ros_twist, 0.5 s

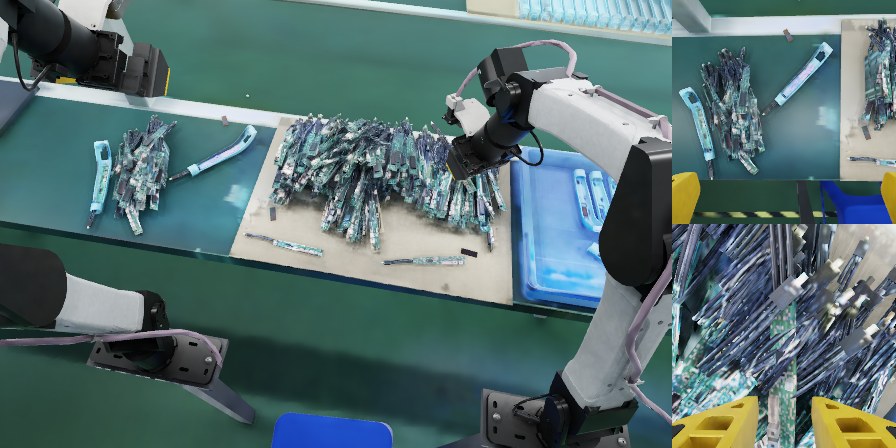R 403 -147 98, 23 17 -96, 58 -82 -1, 26. L 275 363 329, 51 3 -86, 1 -100 -3, 94. Camera -122 -5 718, 50 10 -86, 18 -98 0

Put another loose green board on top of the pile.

right_twist: {linear: {x: -0.077, y: 0.009, z: 0.079}, angular: {x: -0.05, y: -0.02, z: 0.42}}
right_gripper: {position: 0.031}
left_twist: {linear: {x: 0.000, y: 0.000, z: 0.000}, angular: {x: 0.00, y: 0.00, z: 0.00}}
left_gripper: {position: 0.094}
